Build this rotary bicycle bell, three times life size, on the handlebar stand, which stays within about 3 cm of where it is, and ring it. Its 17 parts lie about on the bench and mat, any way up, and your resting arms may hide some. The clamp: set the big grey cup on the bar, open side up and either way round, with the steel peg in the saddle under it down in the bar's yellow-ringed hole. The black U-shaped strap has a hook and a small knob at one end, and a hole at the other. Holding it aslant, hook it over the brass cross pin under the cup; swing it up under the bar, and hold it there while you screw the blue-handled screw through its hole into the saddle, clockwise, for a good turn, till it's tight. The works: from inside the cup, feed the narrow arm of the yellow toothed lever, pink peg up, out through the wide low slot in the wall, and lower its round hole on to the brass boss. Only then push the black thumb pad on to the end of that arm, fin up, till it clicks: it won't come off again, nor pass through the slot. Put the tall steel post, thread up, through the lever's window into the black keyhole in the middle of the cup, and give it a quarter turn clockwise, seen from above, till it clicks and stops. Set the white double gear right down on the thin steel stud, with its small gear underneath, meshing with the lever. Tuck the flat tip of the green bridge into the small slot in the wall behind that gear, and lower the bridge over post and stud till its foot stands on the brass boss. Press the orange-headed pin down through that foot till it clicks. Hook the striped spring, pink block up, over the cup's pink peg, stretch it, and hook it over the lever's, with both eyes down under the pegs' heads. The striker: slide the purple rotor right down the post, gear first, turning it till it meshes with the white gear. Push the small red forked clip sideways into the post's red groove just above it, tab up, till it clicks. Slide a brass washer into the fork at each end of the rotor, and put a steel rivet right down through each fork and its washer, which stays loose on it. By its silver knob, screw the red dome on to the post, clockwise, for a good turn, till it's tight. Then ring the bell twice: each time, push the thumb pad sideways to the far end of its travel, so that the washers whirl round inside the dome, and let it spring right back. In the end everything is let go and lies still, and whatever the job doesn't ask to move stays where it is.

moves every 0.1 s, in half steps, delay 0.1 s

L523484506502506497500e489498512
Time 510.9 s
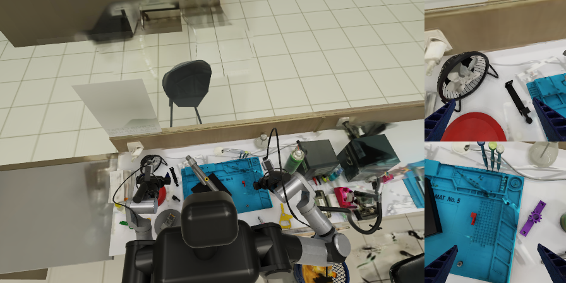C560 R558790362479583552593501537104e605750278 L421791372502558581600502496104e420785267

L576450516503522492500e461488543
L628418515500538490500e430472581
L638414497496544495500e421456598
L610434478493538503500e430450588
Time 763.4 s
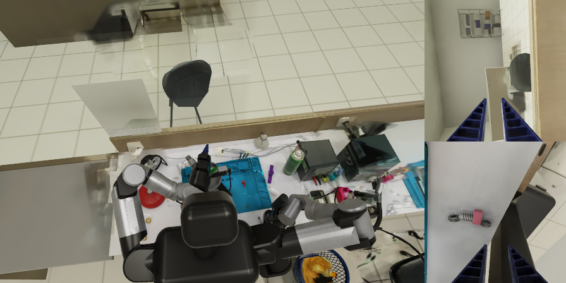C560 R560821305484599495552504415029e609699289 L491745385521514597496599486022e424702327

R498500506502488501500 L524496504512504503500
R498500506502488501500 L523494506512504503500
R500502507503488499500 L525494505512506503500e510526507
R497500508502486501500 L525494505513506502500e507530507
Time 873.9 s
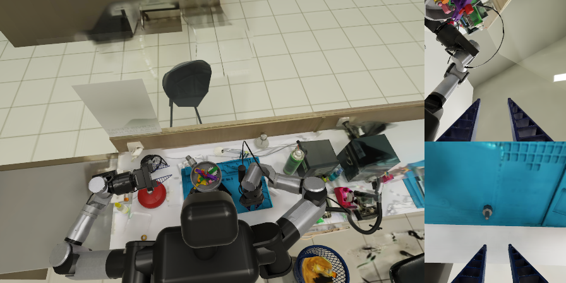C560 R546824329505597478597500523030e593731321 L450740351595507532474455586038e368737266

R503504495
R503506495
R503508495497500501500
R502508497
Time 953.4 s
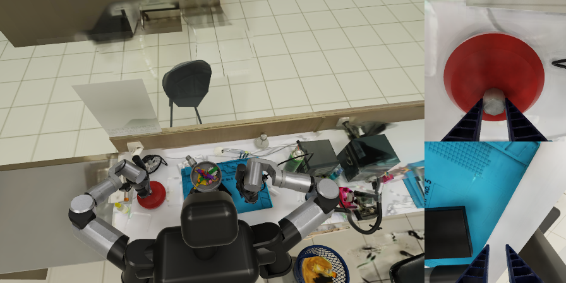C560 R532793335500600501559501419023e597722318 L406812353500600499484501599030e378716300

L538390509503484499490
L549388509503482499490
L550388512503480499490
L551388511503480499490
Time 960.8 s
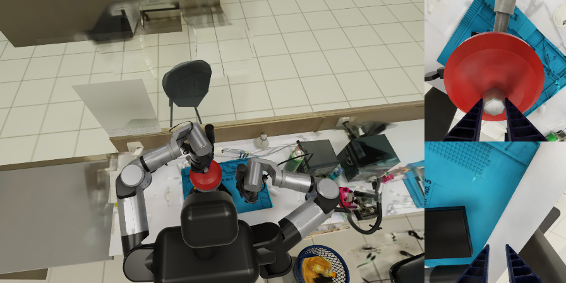C560 R532793335500600501559501419023e597722318 L485766362502600501584498555030e429701328

L500500500502598501490
L500500500502598501490
L501500498502598501490e513490499
L501500498502598501490e511486498
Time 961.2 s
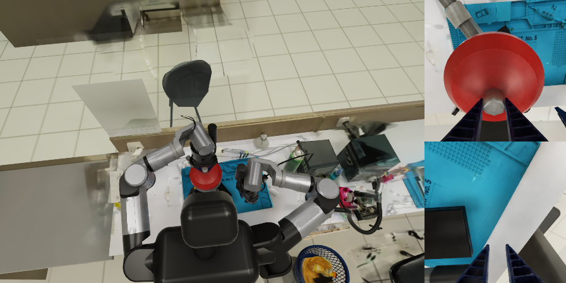C560 R532793335500600501559501419023e597722318 L485766362502600501598498482030e432701328

L499500502503600502490
L502500501502600501490
L500500500502600501490
L500500500502598501490
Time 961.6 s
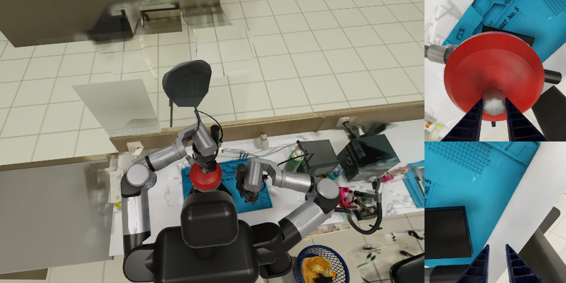C560 R532793335500600501559501419023e597722318 L485767362502600501566500425030e433700328

L501502498502600501490e499490497
L501502498502600501490e498486496
L497500501503598502490
L498500499502598501490
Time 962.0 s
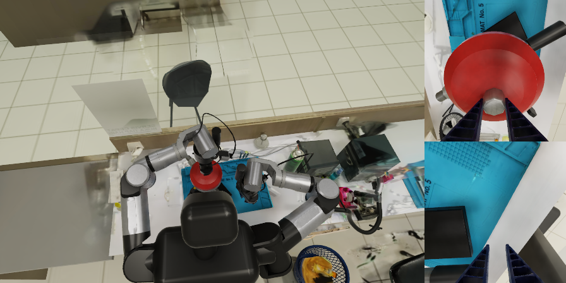C560 R532793335500600501559501419023e597722318 L485767362501600501497501400030e432700328

L500500500502600501490
L500500500502600501490
L500500500502556501490
L500500500500512500490
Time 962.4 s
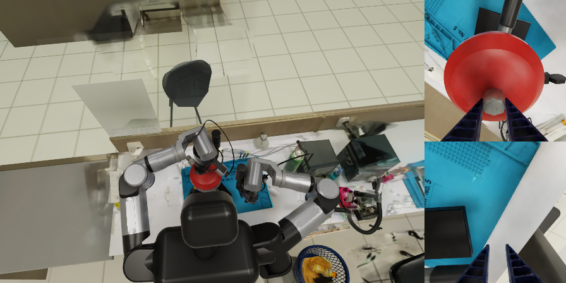C560 R532793335500600501559501419023e597722318 L485767362501600501439502421030e431701328

hold
hold
L501500498500500500514
L501500498500500500513
L500500500500500500511
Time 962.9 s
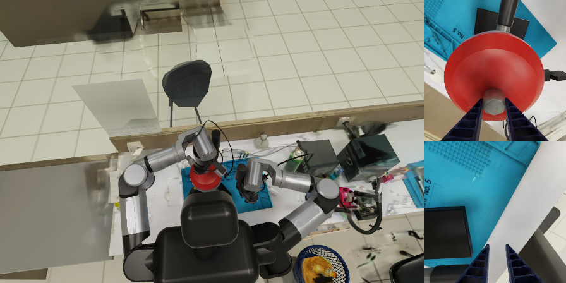C560 R532793335500600501559501419023e597722318 L485767362501600501439502421041e430701328

L498500499
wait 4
L501502498
L500502500500456500500
L500500500498410499500
L500500500498398499500
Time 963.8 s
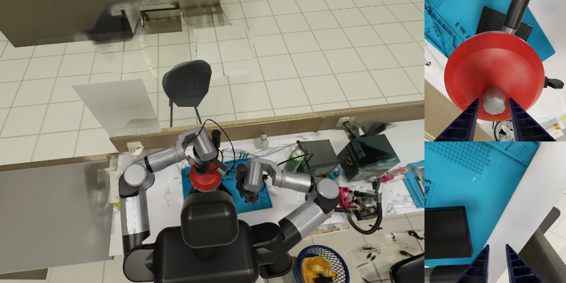C560 R532793335500600501559501419023e597722318 L485767362502600501478502402042e431700328

L500500500498398499500
L500500500498398499500
L501500503498398499500e509482494
L501500503498398499500e508482496
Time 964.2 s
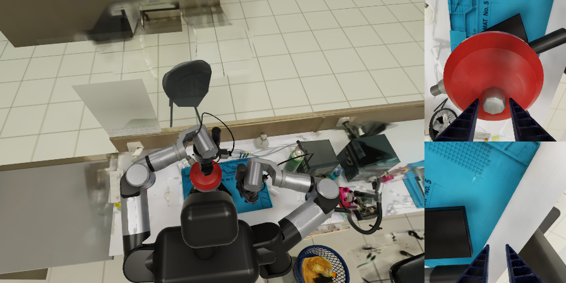C560 R532793335500600501559501419023e597722318 L485767361502600501544500410042e432699327

L499500504500396500500
L501500503498396499500
L499500502498398499500
L498498503498396499500
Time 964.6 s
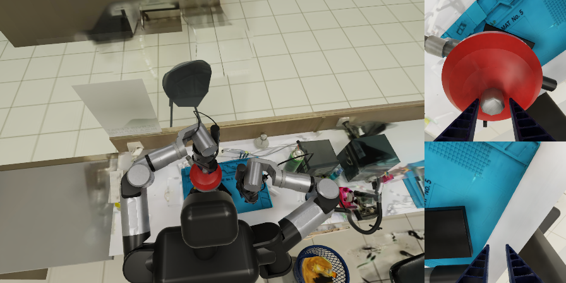C560 R532793335500600501559501419023e597722318 L485767362502600501595499468042e433696327

L498500503498398499500
L499500502500398500500
L499500502500398500500
L500500500498398499500e486502500
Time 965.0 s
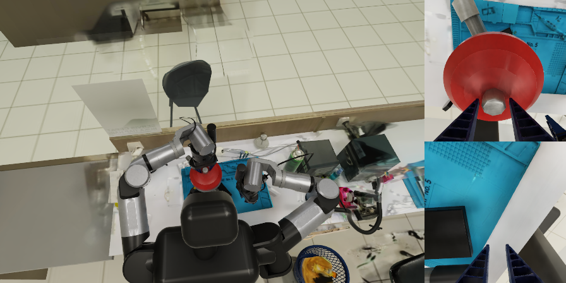C560 R532793335500600501559501419023e597722318 L485767362501600501584498554042e430695326

L500500500498398499500e484506501
L501502498497400498500
L500500500498400499500
L497500501498398499500
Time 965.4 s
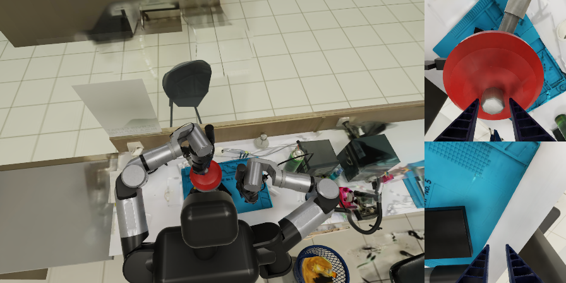C560 R532793335500600501559501419023e597722318 L485767362502600501531499595042e428694325

L500500500500398500500
L500502500500444500500e493504500
L501500498500488500500e495512504
hold
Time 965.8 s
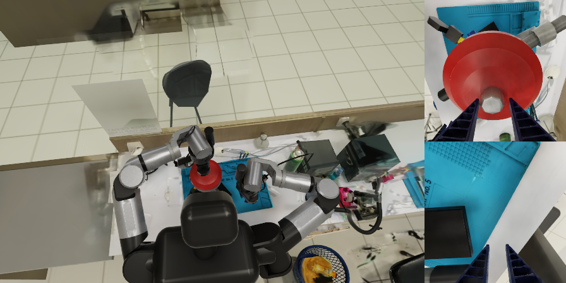C560 R532793335500600501559501419023e597722318 L485767362502600501487499599042e427692325

hold
hold
L500502500500500500460
L500502500500500500460
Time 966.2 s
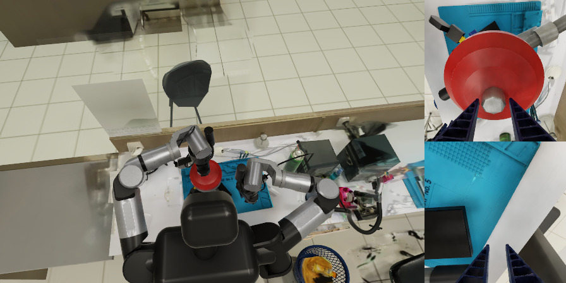C560 R532793335500600501559501419023e597722318 L485767362502600501487499599030e427693325

L500500500500500500471
L500500500500500500471
L500500500500500500471
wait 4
L500502500502542501490
L500502500502584501490
L500502500500594500490
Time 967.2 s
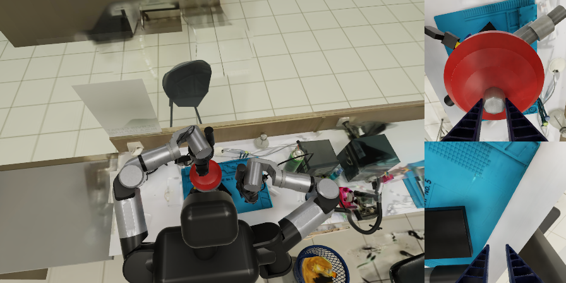C560 R532793335500600501559501419023e597722318 L485767362501600501519498598030e428694325

L501502503500594500490
L502502501502594501490
L502502501502594501490
L500504500502594501490
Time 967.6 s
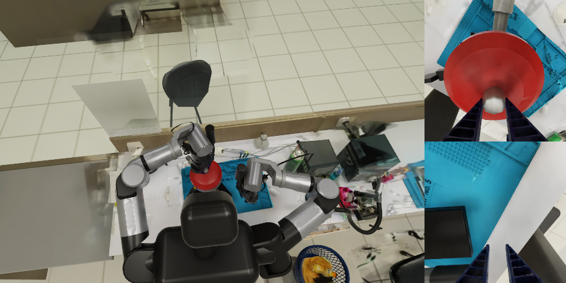C560 R532793335500600501559501419023e597722318 L485767362502600501579498561030e429697327

L501504503502594501490
L502504501502594501490
L503504499502594501473
L501504498502596501473
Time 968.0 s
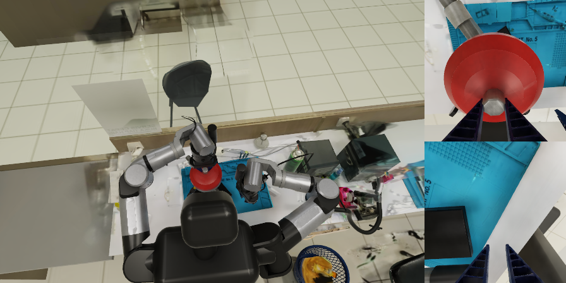C560 R532793335500600501559501419023e597722318 L485768362502600502600498494030e431699327

L501504498499596502472
L499504497501596503471
L501504498502594501471
L499504497501554503473
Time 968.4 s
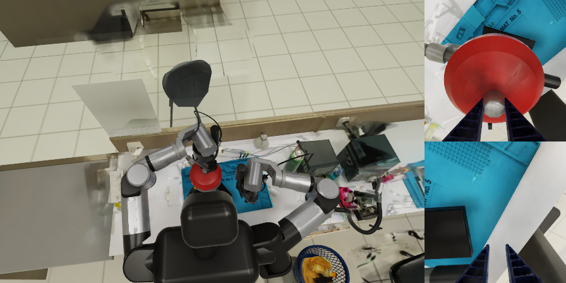C560 R532793335500600501559501419023e597722318 L485768362502600502569500428029e433701328

L499504497499512502473
L499502497499502502472
hold
L498504499
L498504499
L499502497e499492497
L499502497e499492497
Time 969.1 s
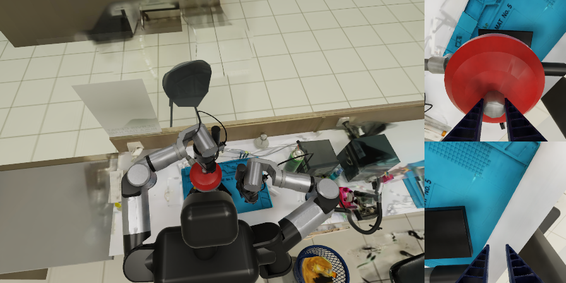C560 R532793335500600501559501419023e597722318 L485768362502600502567500426029e433701328

L498504499
L498504499
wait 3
L498504499500528500490
L498504499500556500490
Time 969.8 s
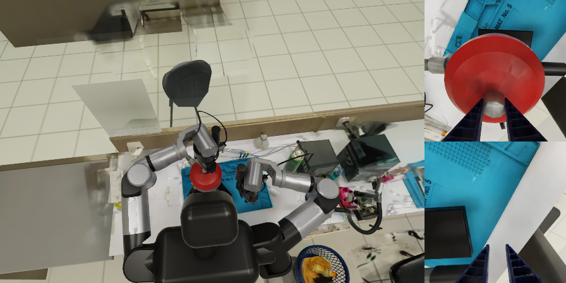C560 R532793335500600501559501419023e597722318 L485768362502600501555500417030e433700328

L499504497502564501490
L498504499501564503490
L496504499501536503490
L493502500499508502490e498494499
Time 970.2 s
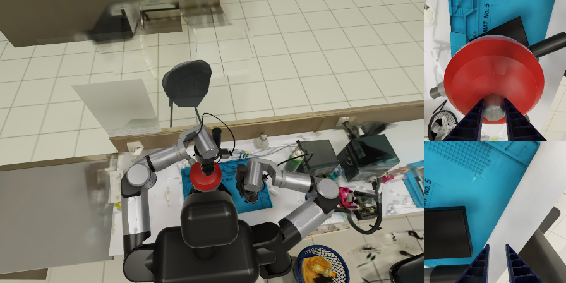C560 R532793335500600501559501419023e597722318 L486768362502600501524501403028e433700328

L493502500
L493502500
L493502500
L494502501
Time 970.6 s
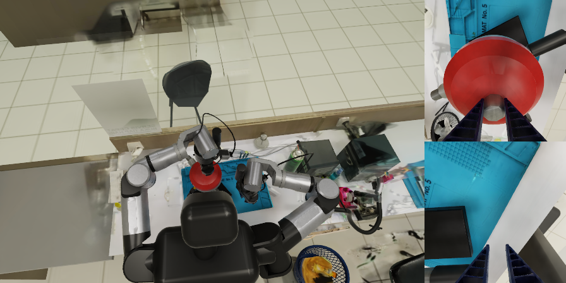C560 R532793335500600501559501419023e597722318 L486768362503600501520500402028e432700328

L494502501
L493502500
L493502500
L493502500
L494502501
L494502501
L494502501
L494504501501528503490
L494504501502556504490
L494504501503564502490
L496502499502564501490
L497502501500536500490
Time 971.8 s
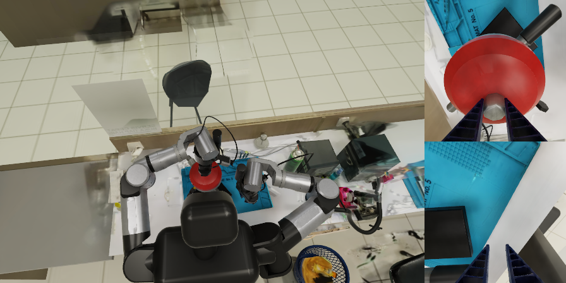C560 R532793335500600501559501419023e597722318 L486768362502600501477502403029e432700328

L496502502500508500490
L496502502
L496502502
L496502502
L496502502
L496502502
L496502502
L496502502
L496502502
L496502502
L496502502
L496502502
L496502502501522503490
L496504502502546501490
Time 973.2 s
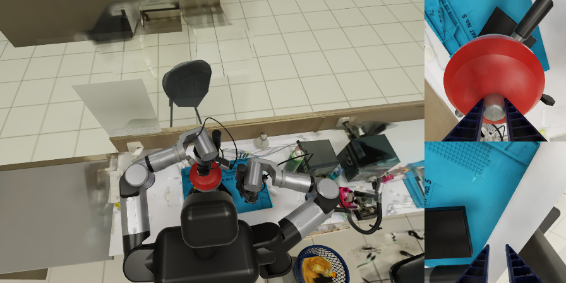C560 R532793335500600501559501419023e597722318 L486768362502600501468502405028e431701328

L496504502502554501490
L495504504502554501490
L494504505502530501490
L493504507
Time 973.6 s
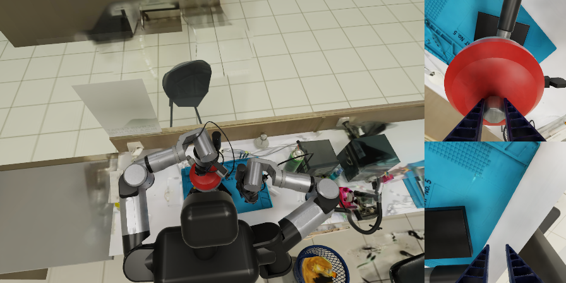C560 R532793335500600501559501419023e597722318 L487768361503600501438502422026e430701328

L492504509501498503476
L492504509501498503476
L490504508502498501476
L490504508
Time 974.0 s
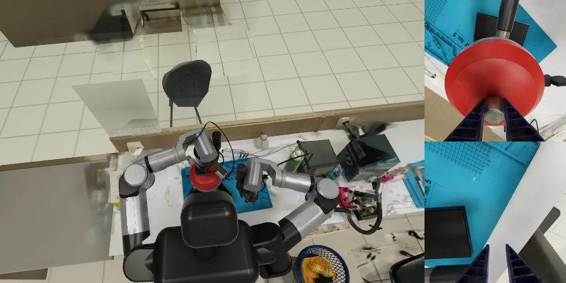C560 R532793335500600501559501419023e597722318 L487768361503600501437502422026e430701328

L490504508
L490504508
L490504508
L492504509
L492504509
L490504508
L490504508
L492504509501496503514
L492504509501496503513
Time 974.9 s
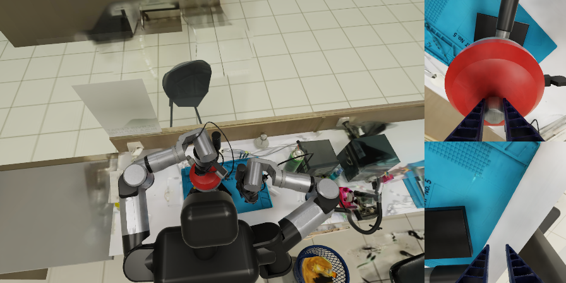C560 R532793335500600501559501419023e597722318 L486768361502600501438502422031e430701328

L490504508501496503511
hold
hold
hold
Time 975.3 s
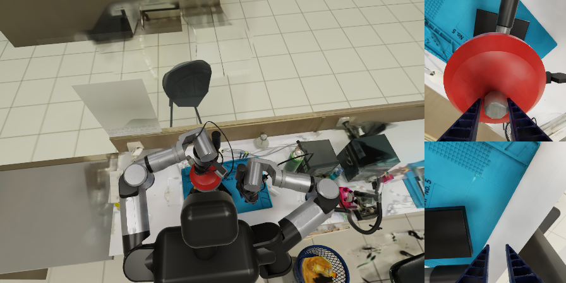C560 R532793335500600501559501419023e597722318 L485769362502600501439502421037e431701328

hold
L500500500
L500498500
L500498500500456500500
L500498500498410499500
L503498499498398499500
L503498499498398499500
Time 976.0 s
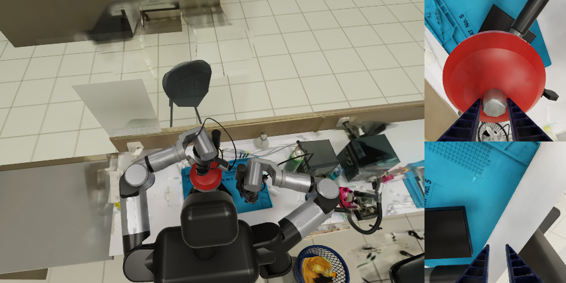C560 R532793335500600501559501419023e597722318 L484769362501600501498501400037e432700328

L506498499498400499500
L504498501499400497500e508482496
L504498501501398498500e506482495
L502498501500398500500
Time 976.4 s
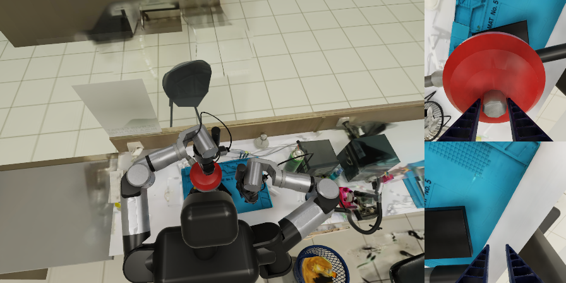C560 R532793335500600501559501419023e597722318 L485769362501600501562500421037e433699327

L503498502500444500500
L503498502500488500500
L504498501
L504498501
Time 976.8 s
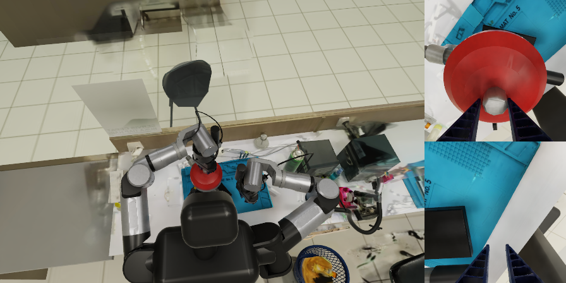C560 R532793335500600501559501419023e597722318 L485769362501600501579500439037e433698327

L503498499
L503498499
L503498499
L503498499
L503498499
L503498499
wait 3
L503498499501500498463
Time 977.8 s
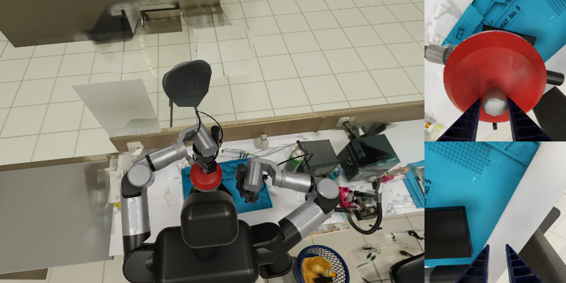C560 R532793335500600501559501419023e597722318 L485769362501600501579500439037e433698327

L503498499501500498463
L500500500500500500472
L499500502500500500472
L501500503500500500472
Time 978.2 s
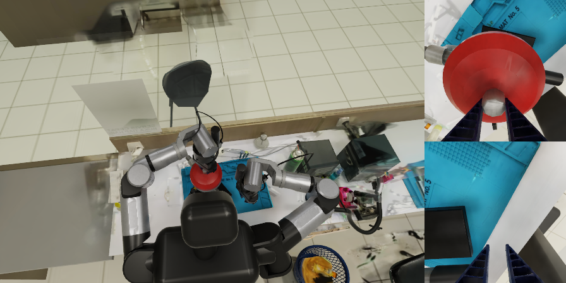C560 R532793335500600501559501419023e597722318 L485768362501600501579500439030e433697327

L502498501
L500500500
L500500500
hold
L500500500500528500490
L500500500500556500490
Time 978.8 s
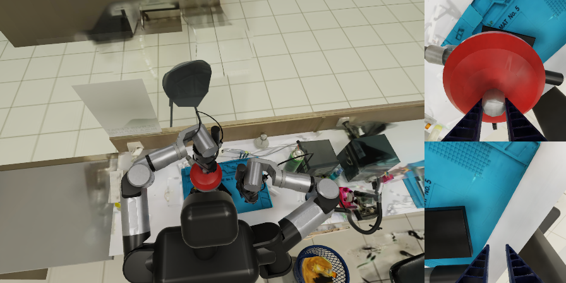C560 R532793335500600501559501419023e597722318 L485768362501600501569500428030e433698327

L500500500500564500490
L502502501502564501490
L500502500502536501490
L498502499500508500490
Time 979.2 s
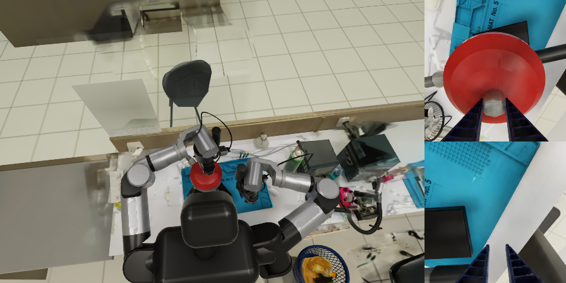C560 R532793335500600501559501419023e597722318 L485768362502600502541501409030e433698327

hold
hold
L498502499499528502490
L498502499501556503490
L500502500502564501490
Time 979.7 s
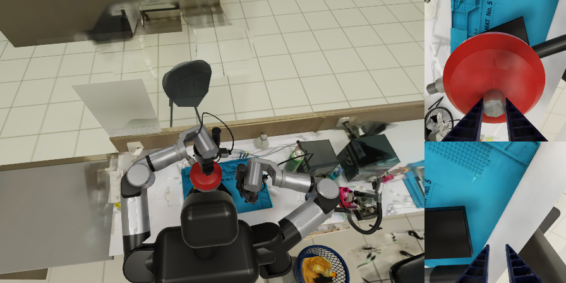C560 R532793335500600501559501419023e597722318 L485768362501600501516501401029e432699327

L500502500500564500473
L497502501500536500473
L498504499500510500472
hold
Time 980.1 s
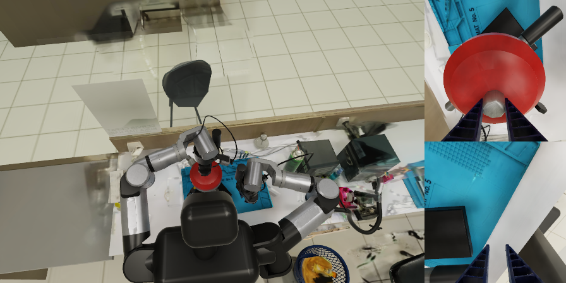C560 R532793335500600501559501419023e597722318 L485768362502600501494501400030e432699327

hold
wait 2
L497502501502528501490
L497504501502556501490
L500504500501564503490
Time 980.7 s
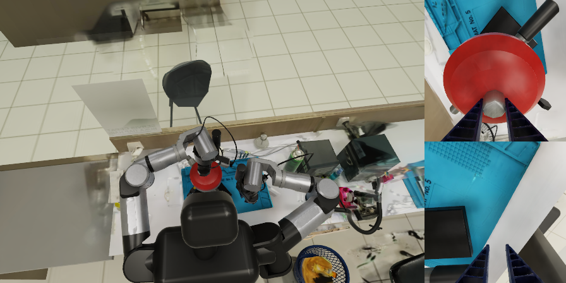C560 R532793335500600501559501419023e597722318 L485768362502600501467502406030e431700327

L499504502501564503490
L499504502502536501490
L499504502500508500490
L499504502
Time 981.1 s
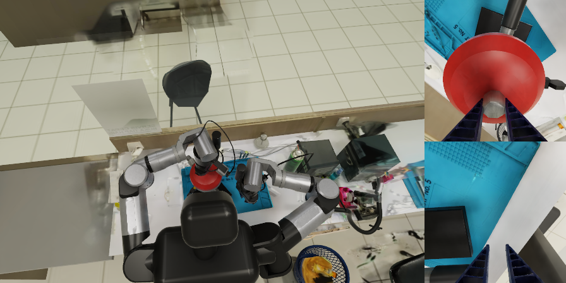C560 R532793335500600501559501419023e597722318 L485768362502600501447502415029e431700328

L499504502
L499504502
L499504502
L499504502
L499504502
L499504502
L499504502
L499504502
L499504502
L499504502
L499504502500498500514
L499504502500498500513
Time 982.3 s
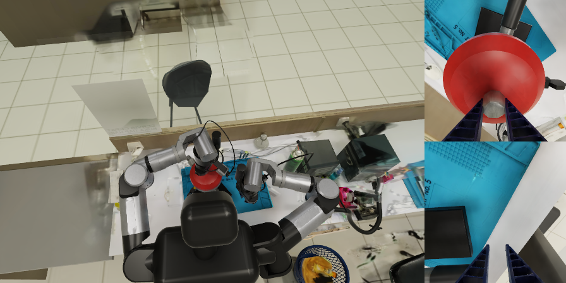C560 R532793335500600501559501419023e597722318 L485768362502600501447502415030e431700328

L499504502500498500511
hold
hold
hold
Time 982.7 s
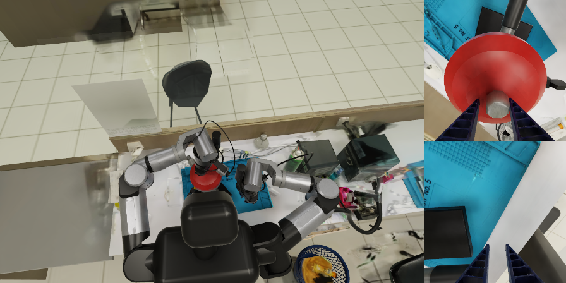C560 R532793335500600501559501419023e597722318 L485769362502600502447502415040e431700328

hold
L498500499
L497498501
L498500499498454499500
L500500500498410499500
L500498500498398499500
L502498501498398499500
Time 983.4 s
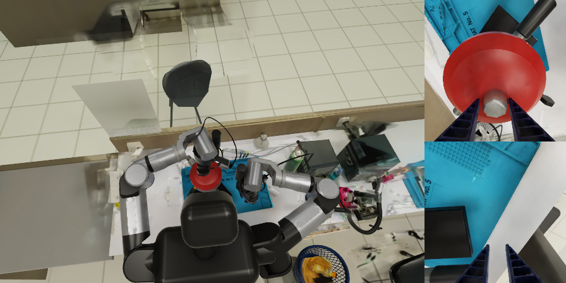C560 R532793335500600501559501419023e597722318 L485769362502600501498502400041e432699327

L502498501498396499500
L502498501498396499500
L502498501498398499500
L502498501498398499500
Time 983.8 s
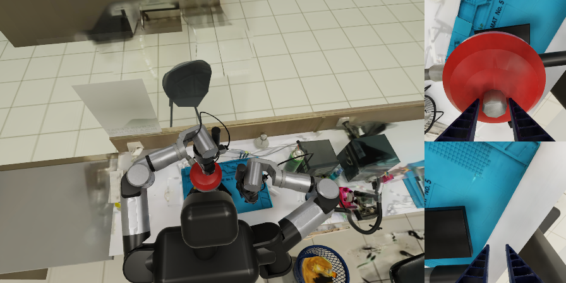C560 R532793335500600501559501419023e597722318 L485769362501600501569500428041e433698327

L502498501500442500500
L502498501500488500500
hold
hold
